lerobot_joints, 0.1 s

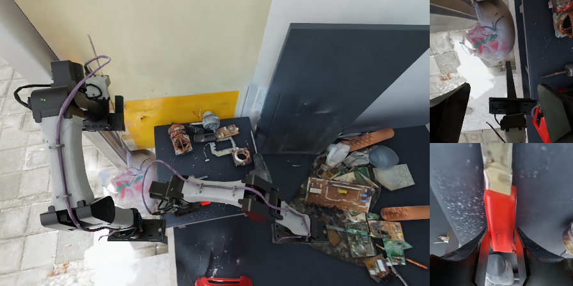R joints 79 134 109 -68 2 -27, 101 84 367, 2 -6 -100, 96 28 1, 32. L joints 12 85 110 -88 4 9, 269 358 654, 46 2 -89, 2 -100 -1, 87. Camera -92 32 1255, 46 -1 -89, 1 -100 2
{"right_j1.pos": 78.9, "right_j2.pos": 133.7, "right_j3.pos": 109.0, "right_j4.pos": -68.3, "right_j5.pos": 1.7, "right_j6.pos": -27.5, "right_grip.pos": 36, "left_j1.pos": 11.6, "left_j2.pos": 84.7, "left_j3.pos": 110.2, "left_j4.pos": -88.0, "left_j5.pos": 4.4, "left_j6.pos": 9.4, "left_grip.pos": 100}

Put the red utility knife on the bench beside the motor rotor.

{"right_j1.pos": 78.6, "right_j2.pos": 133.8, "right_j3.pos": 109.3, "right_j4.pos": -68.1, "right_j5.pos": 1.3, "right_j6.pos": -27.7, "right_grip.pos": 0, "left_j1.pos": 11.6, "left_j2.pos": 84.7, "left_j3.pos": 110.2, "left_j4.pos": -88.0, "left_j5.pos": 4.4, "left_j6.pos": 9.4, "left_grip.pos": 100}
